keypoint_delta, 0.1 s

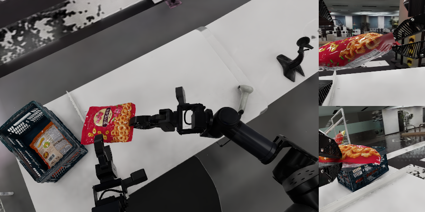R -96 813 207, -95 32 0, 31 94 -16, 7. L -215 828 150, -28 27 92, 7 96 -26, 94. Camera 1068, 0 95 32, 100 0 0

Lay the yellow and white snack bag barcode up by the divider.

R529494500503506500499495502 L482497492506497503491507497
